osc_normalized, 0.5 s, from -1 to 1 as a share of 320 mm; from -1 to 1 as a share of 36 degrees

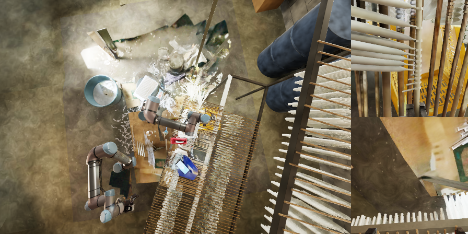R 375 -411 425, 50 -2 -87, 1 100 -2, 88. L 698 594 340, 28 8 -96, -17 98 3, 8. Camera 410 420 1510, -3 6 -100, 91 42 0

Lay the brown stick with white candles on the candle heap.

[0.000, 0.000, 0.000, 0.000, 0.000, 0.000, -1.00, -0.001, -0.001, -0.004, -0.002, 0.003, -0.001, 1.00]
